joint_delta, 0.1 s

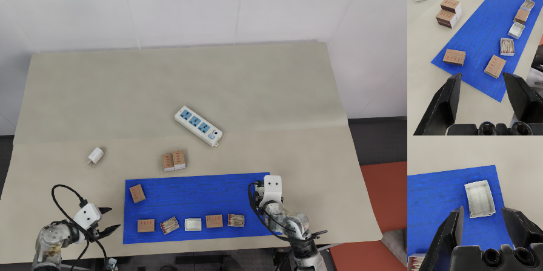R joints -31 -41 10 -7 91 63 -56, 329 -175 51, 61 -2 -80, -3 -100 0, 45. L joints 19 103 -11 12 -74 -15 -60, 242 264 121, 43 -66 -62, -83 -56 1, 49. Camera 60 19 1020, 44 -1 -90, 0 -100 1

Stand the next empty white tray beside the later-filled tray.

R499497503501494501512501 L500500500500500500500501
